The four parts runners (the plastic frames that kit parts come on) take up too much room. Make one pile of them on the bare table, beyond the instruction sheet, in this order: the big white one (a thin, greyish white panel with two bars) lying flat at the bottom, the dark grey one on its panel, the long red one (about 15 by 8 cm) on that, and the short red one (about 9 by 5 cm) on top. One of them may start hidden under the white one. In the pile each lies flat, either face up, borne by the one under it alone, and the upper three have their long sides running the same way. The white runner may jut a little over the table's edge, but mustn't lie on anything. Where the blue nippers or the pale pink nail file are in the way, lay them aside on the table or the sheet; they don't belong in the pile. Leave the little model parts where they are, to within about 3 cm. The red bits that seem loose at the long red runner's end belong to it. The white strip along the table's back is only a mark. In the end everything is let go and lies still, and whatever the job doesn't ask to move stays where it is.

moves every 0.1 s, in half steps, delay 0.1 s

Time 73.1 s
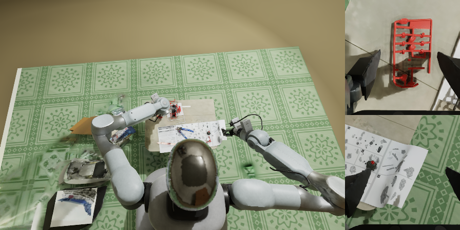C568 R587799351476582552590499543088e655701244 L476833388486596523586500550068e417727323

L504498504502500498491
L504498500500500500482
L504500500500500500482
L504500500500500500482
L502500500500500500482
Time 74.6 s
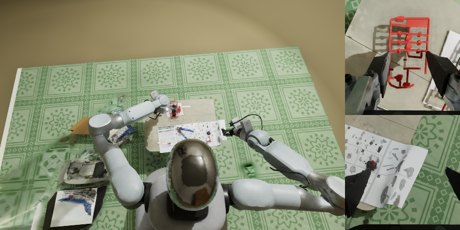C568 R587799351476582552590499543088e655701244 L476824389487596524586499551043e415723323

hold
hold
hold
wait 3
L520490505500502500490
L540480508500504500490
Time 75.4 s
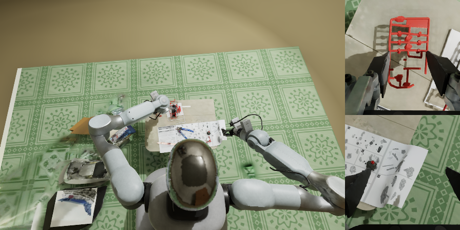C568 R587799351476582552590499543088e655701244 L476825388487596523586500550043e416725323

L583476513502520500490
L605482518502534500490
L603494514500540500490
L583502515500536500490
L547516511500522500490e531514510
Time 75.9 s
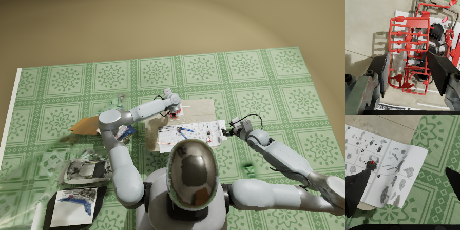C568 R587799351476582552590499543088e655701244 L498821391493596526596500528043e426724329

L526524507500512500490e520518503
L508532502
L506530500
L500520500500500500519
L500508500500500500519
